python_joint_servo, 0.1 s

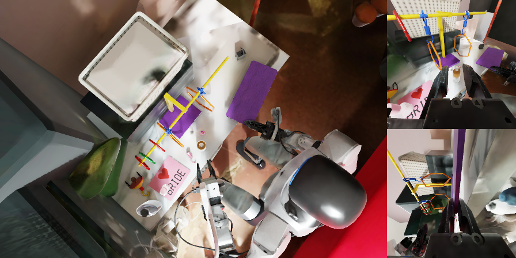R joints 23 -4 5 11 84 14 36, 204 -120 41, 96 26 -12, -12 -3 -99, 5. L joints 21 63 -15 -39 -40 0 0, 234 101 168, 77 -59 -25, -60 -80 1, 24. Camera 246 141 1170, 8 -11 -99, -78 -63 0
right.servo_j([0.397, -0.065, 0.094, 0.196, 1.461, 0.236, 0.637])
right.gripper.move(0.005)
left.servo_j([0.359, 1.092, -0.265, -0.673, -0.700, -0.007, -0.007])
left.gripper.move(0.024)

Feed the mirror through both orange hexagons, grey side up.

right.servo_j([0.396, -0.071, 0.096, 0.186, 1.464, 0.243, 0.642])
right.gripper.move(0.000)
